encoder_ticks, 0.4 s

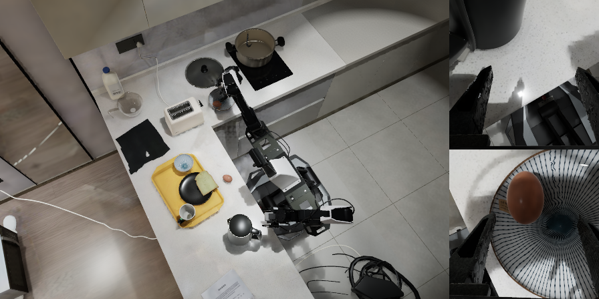R joints -102 115 -64 52 58 -78, 86 -611 74, 57 -6 -82, -43 -87 -23, 72. L joints -30 53 -24 -7 1 -1, 244 217 117, 59 -46 -66, -44 -87 21, 73. Camera 661 593 1967, -20 -40 -89, -89 45 0
887,3355,1322,2645,2707,1159,72,1710,2647,1772,1963,2065,2041,73

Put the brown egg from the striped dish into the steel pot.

991,3387,1360,2547,2715,1229,68,1711,2647,1772,1963,2065,2041,73
